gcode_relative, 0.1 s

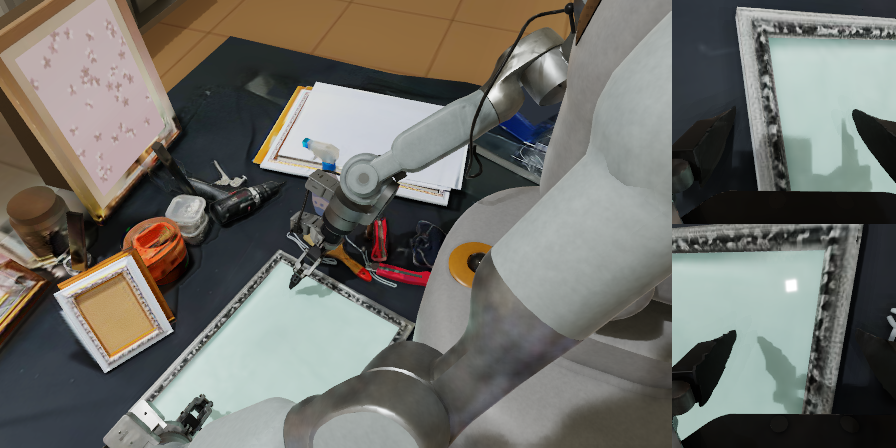R 447 -22 19, 37 27 -89, -7 -94 -32, 92. L 520 347 15, 42 -40 -81, -35 -90 26, 92. Camera 139 528 924, 25 -60 -76, -93 -38 0

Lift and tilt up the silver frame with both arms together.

T1 G91 G1 X0.5 Y5.1 Z0.9 A-0.1 B0.1 C0.0 S92.2
T2 G91 G1 X-1.8 Y-4.3 Z0.2
